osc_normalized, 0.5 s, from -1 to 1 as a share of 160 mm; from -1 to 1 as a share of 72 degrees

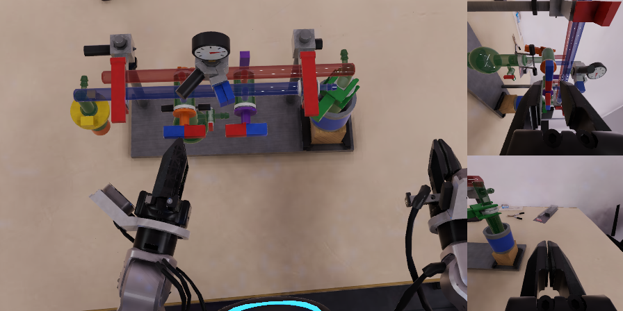R 299 -246 162, 99 2 -15, 2 -100 0, 3. L 311 81 185, 96 -28 3, -3 0 100, 23. Camera 82 29 927, 28 -2 -96, -6 -100 0

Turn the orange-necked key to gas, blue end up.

[0.000, 0.000, 0.000, 0.000, 0.000, 0.000, 0.95, 0.074, -0.017, 0.001, 0.001, 0.000, 0.002, 0.46]
